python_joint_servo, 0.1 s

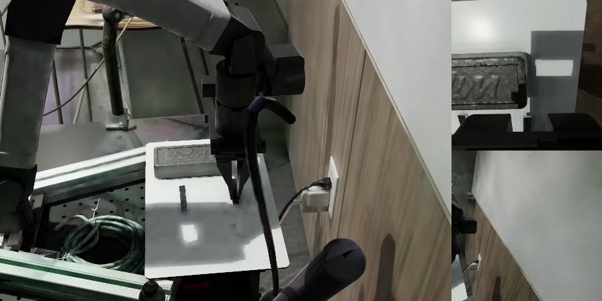R joints 8 109 79 -61 0 -81, 339 6 74, -2 0 -100, 100 -2 -2, 7. Camera 272 -628 674, 6 77 -63, 100 -8 0
arm.servo_j([0.146, 1.905, 1.371, -1.056, -0.002, -1.409])
arm.gripper.move(0.007)

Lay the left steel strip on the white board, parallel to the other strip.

arm.servo_j([0.147, 1.907, 1.362, -1.037, 0.005, -1.444])
arm.gripper.move(0.000)
